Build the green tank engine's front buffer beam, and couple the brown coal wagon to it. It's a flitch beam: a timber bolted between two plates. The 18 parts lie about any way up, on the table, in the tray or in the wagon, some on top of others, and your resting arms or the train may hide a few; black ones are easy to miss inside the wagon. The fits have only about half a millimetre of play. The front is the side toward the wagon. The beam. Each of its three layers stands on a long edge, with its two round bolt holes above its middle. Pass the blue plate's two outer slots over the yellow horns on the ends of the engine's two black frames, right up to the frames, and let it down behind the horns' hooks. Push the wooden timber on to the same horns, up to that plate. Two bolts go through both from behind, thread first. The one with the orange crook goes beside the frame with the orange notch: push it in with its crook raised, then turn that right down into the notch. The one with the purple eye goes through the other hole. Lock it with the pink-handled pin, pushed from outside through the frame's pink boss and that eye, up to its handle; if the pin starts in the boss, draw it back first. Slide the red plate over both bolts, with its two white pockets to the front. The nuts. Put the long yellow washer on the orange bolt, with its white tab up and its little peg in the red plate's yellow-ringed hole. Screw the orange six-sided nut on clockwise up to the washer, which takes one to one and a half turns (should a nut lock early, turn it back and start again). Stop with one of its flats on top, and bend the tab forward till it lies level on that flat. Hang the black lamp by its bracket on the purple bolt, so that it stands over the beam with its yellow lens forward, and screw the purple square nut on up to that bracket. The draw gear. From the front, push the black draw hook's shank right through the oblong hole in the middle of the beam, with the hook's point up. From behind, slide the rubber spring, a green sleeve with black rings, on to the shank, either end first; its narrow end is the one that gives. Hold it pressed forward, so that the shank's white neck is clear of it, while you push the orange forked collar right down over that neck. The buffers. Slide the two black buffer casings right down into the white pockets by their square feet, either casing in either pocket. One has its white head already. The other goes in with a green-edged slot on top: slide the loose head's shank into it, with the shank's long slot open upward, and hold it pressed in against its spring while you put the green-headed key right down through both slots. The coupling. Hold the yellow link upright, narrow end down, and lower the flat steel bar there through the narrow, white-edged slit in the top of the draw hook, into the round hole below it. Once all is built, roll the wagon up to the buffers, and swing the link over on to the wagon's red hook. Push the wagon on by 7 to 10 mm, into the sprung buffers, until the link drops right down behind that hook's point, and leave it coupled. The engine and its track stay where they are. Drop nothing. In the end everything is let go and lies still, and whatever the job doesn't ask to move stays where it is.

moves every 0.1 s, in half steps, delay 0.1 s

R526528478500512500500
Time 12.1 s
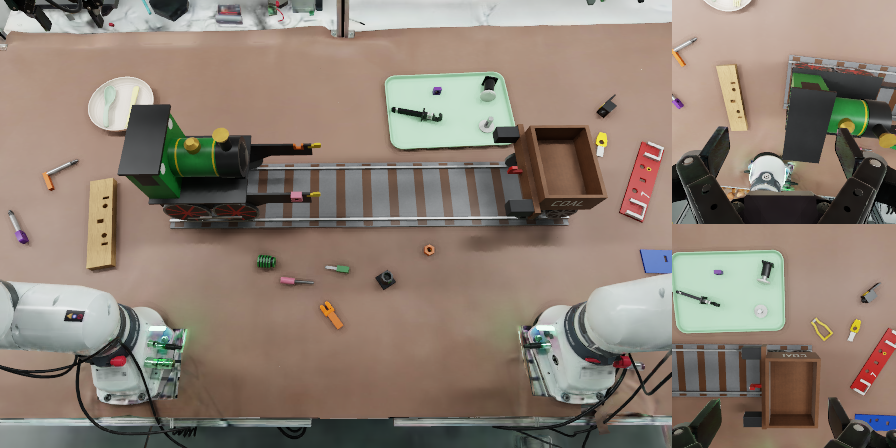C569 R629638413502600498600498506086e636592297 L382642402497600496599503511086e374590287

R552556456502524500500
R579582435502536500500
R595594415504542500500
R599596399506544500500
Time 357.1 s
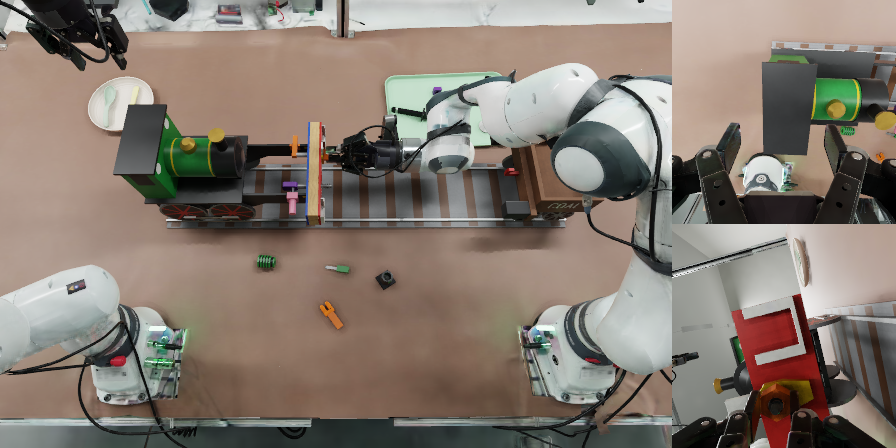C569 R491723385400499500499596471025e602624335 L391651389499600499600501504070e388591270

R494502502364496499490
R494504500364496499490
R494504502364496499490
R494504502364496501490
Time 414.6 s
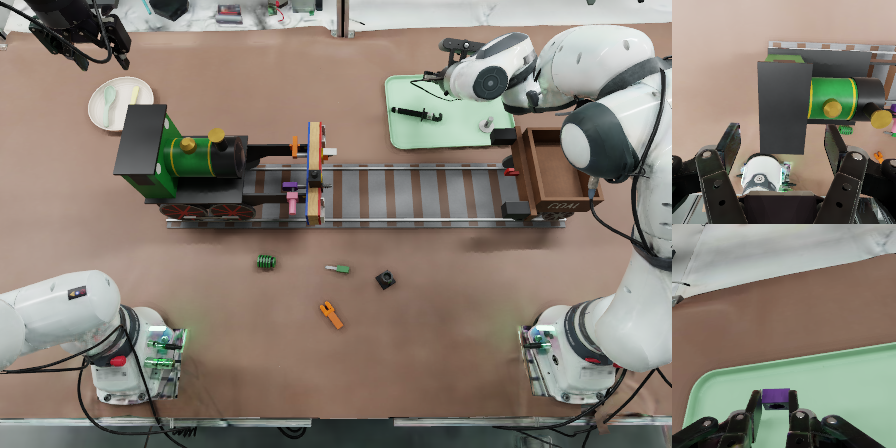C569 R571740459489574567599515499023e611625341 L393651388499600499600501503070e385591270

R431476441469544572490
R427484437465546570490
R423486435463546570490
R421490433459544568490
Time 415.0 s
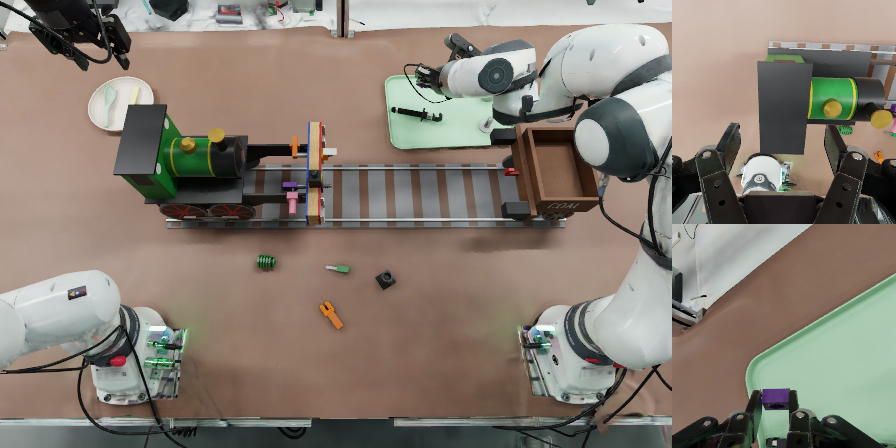C569 R558735450475577559583549472023e614622339 L393651388499600499600501503070e385591270

R421492435457544568490
R425494437455544566490
R427498443453544562490
R423504443451546560490
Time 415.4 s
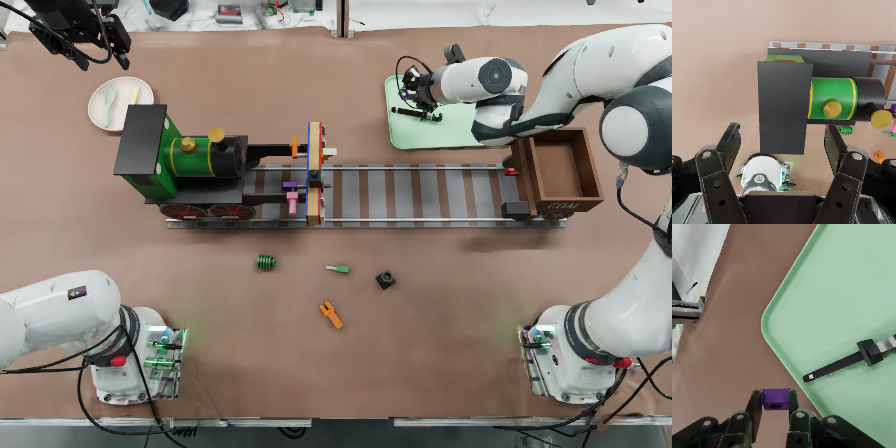C569 R545734440461578550555563445023e621620341 L393651388499600499600501503070e385591270

R418508447447548560490
R418518453443548557490
R416524457441548557490
R418526465439548557490
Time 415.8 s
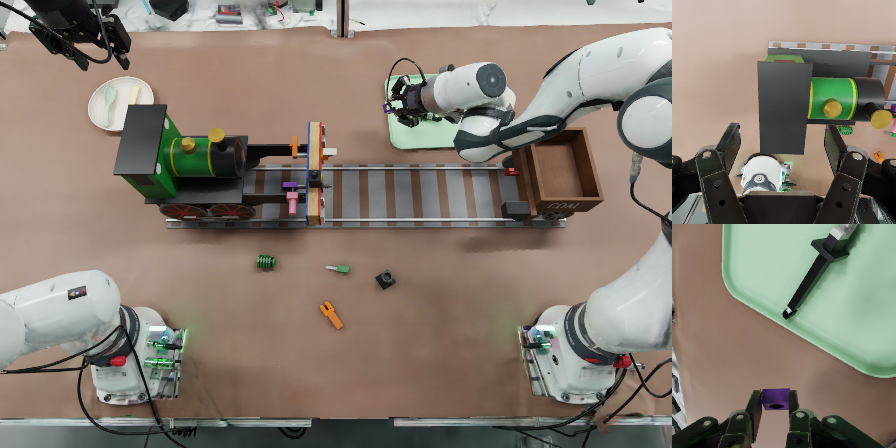C569 R534735430452578541529558424023e626621343 L393651388499600499600501503070e385591270

R420528471437550555490
R424532477436548553490
R428534483436548551490
R438540495444542545490
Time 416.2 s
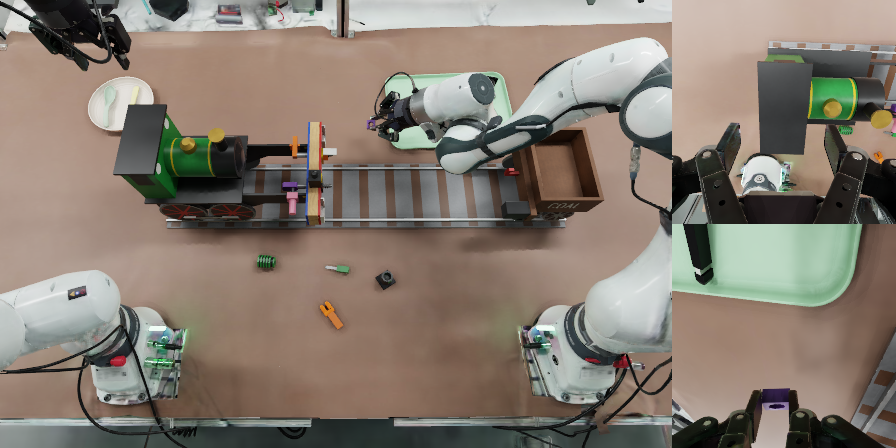C569 R523741421442576529499535406023e631629349 L393651388499600499600501503070e385591270

R448544508450538540490
R464546526466530530490
R476546540480524522490
R484524548490518518490
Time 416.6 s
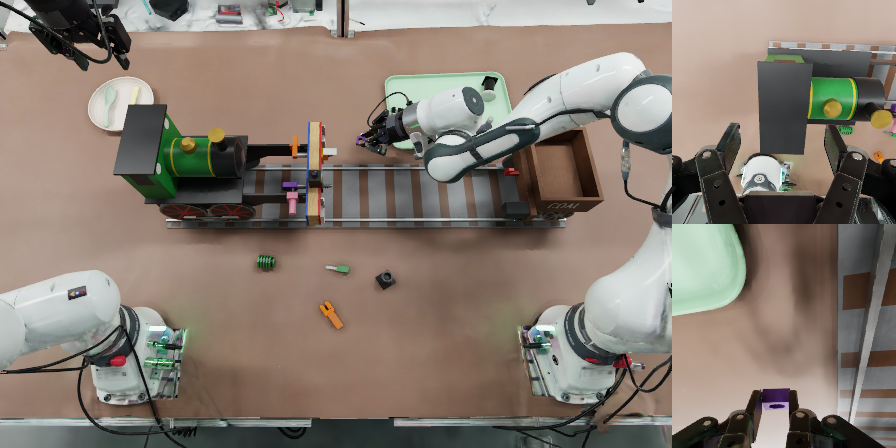C569 R516752413435573519482508402023e634641355 L393651388499600499600501503070e385591270

R488504550496516514490
R488490550498514512490
R490482548500512512490
R490480546500512510490
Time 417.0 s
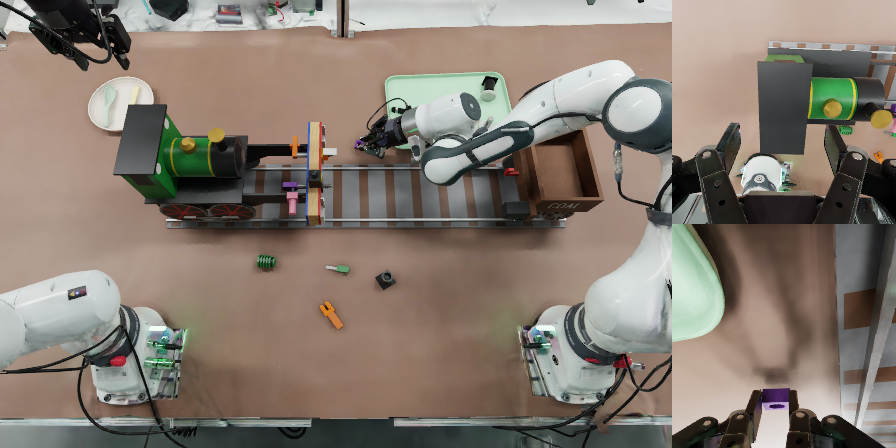C569 R515756413433572518479505402023e634646357 L393651388499600499600501503070e385591270

R490482544500510510490
R490482542500510510490
R490482542500510510490
R490482542500510510490
R490482542500510510490
R490482542500510510490
R490484536498510510490
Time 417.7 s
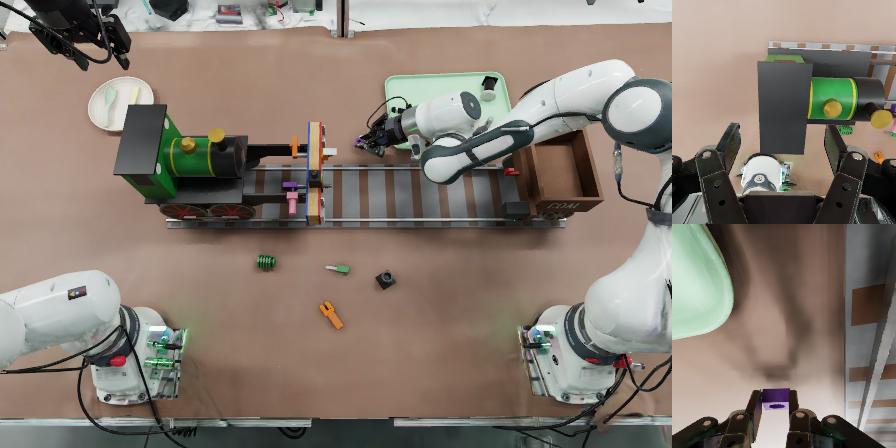C569 R515755415433572519478505403023e634646357 L393651388499600499600501503070e385591270

R492490524498508508490
R496496512498506506490
R498500504498504504490
hold
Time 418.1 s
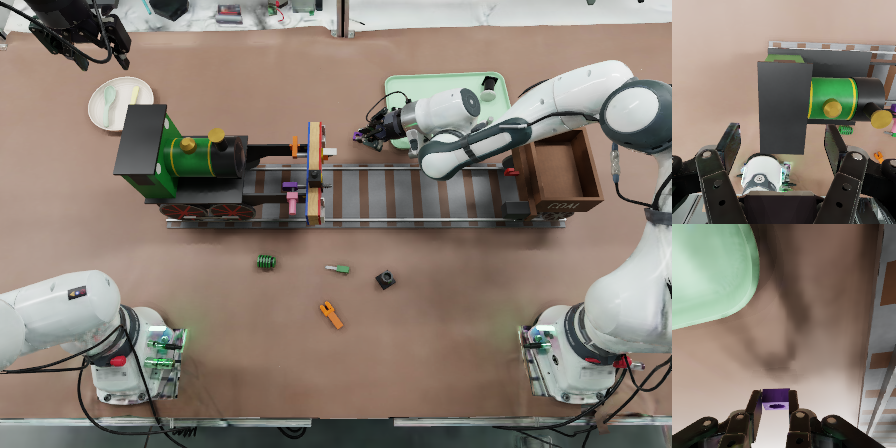C569 R514754419432570521475505403023e634648357 L393651388499600499600501503070e385591270

hold
R500496502
R500496502
hold
hold
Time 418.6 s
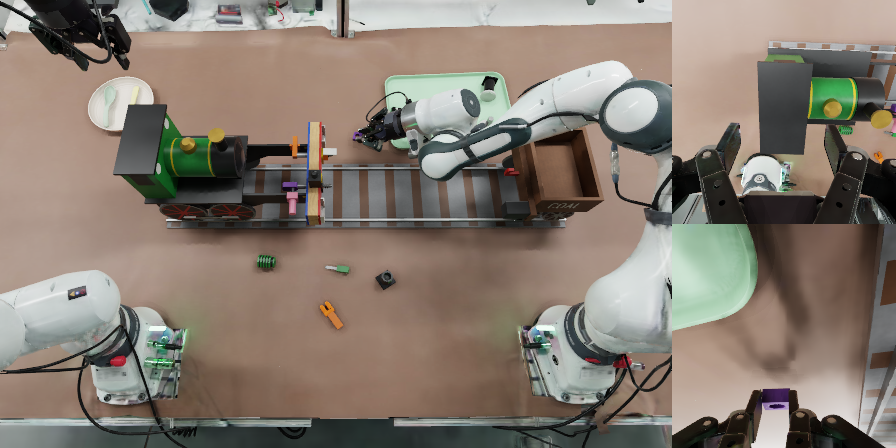C569 R514754419432570521475505403023e634648357 L393651388499600499600501503070e385591270

hold
R498504500498500504490
R496510500
R496512500
R496516502500500504490
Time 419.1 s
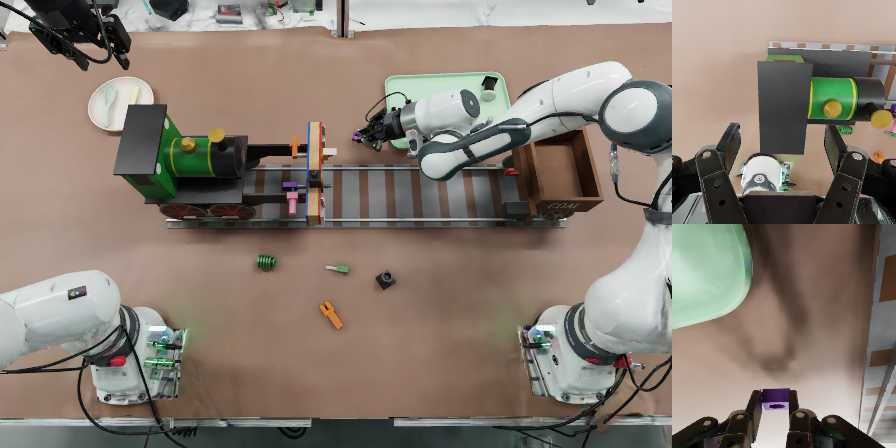C569 R513754419431569521474503403023e634649358 L393651388499600499600501503070e385591270

R496516502502498506490
R496512502
R496514500
R498516500
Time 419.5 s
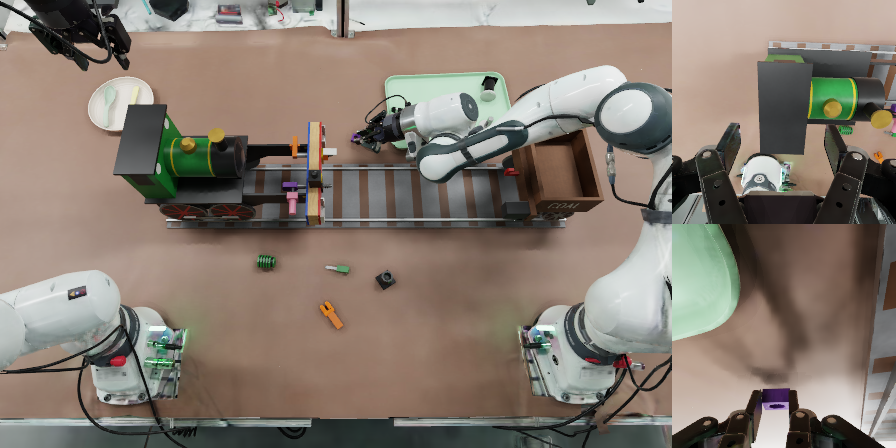C569 R513756419430568521473501404023e634652358 L393651388499600499600501503070e385591270

R500516502504496500490
R500518502504494500490
R502518502506494500490
R502520500506494500490
